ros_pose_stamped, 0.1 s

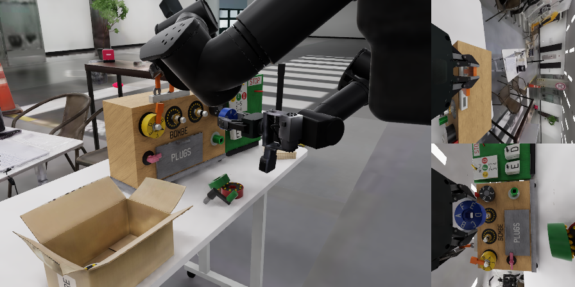R 441 -71 216, 100 -9 1, 9 100 -1, 66. L 588 61 358, 84 -9 -54, -10 -99 1, 22. Camera -128 780 500, 55 -76 -33, -81 -58 0
right_pose: {position: {x: 0.4407, y: -0.0711, z: 0.2156}, orientation: {x: 0.028, y: 0.704, z: -0.034, w: 0.709}}
right_gripper: {position: 0.0661}
left_pose: {position: {x: 0.5878, y: 0.0608, z: 0.3580}, orientation: {x: 0.876, y: -0.043, z: 0.480, w: 0.028}}
left_gripper: {position: 0.0220}

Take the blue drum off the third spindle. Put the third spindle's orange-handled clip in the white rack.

right_pose: {position: {x: 0.4406, y: -0.0710, z: 0.2155}, orientation: {x: 0.028, y: 0.704, z: -0.033, w: 0.709}}
right_gripper: {position: 0.0251}
left_pose: {position: {x: 0.5871, y: 0.0621, z: 0.3477}, orientation: {x: 0.878, y: -0.042, z: 0.476, w: 0.027}}
left_gripper: {position: 0.0000}
